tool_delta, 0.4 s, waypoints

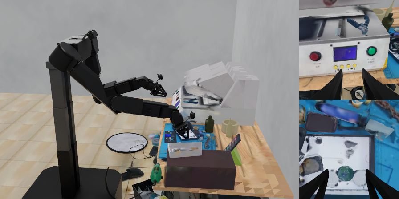R 204 825 1661, 43 89 11, 23 0 -97, 63. L 101 695 2002, 86 50 -13, -15 0 -99, 33. Camera 846, 0 34 94, 100 0 0

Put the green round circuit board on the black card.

R499495502500499499458 L500500500500500500501
